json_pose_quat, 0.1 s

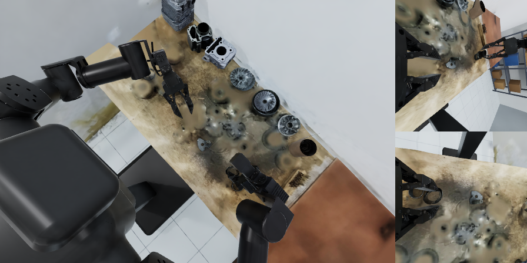R 353 -246 115, -2 31 -95, 100 5 -1, 38. L 360 76 136, -19 -73 -66, -95 29 -5, 39. Camera 242 -123 912, 13 13 -98, 74 -67 1
{"right": {"position": [0.353, -0.246, 0.115], "rotation": [0.118, -0.682, -0.714, -0.106], "gripper": 0.038}, "left": {"position": [0.360, 0.076, 0.136], "rotation": [0.320, 0.533, -0.738, 0.264], "gripper": 0.039}}

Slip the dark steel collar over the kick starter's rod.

{"right": {"position": [0.370, -0.210, 0.124], "rotation": [0.130, -0.568, -0.808, -0.091], "gripper": 0.016}, "left": {"rotation": [0.319, 0.533, -0.738, 0.263], "gripper": 0.040}}
